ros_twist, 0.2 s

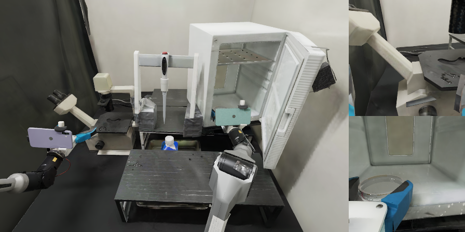R 608 -460 94, 100 -3 -3, -3 -100 0, 92. L 535 246 68, 100 -5 -4, -5 -100 -7, 116. Camera -171 -187 599, 83 -3 -56, -4 -100 0

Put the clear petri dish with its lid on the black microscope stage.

right_twist: {linear: {x: -0.002, y: -0.004, z: 0.022}, angular: {x: 0.00, y: -0.03, z: -0.04}}
right_gripper: {position: 0.088}
left_twist: {linear: {x: 0.000, y: 0.000, z: 0.000}, angular: {x: 0.00, y: 0.00, z: 0.00}}
left_gripper: {position: 0.116}
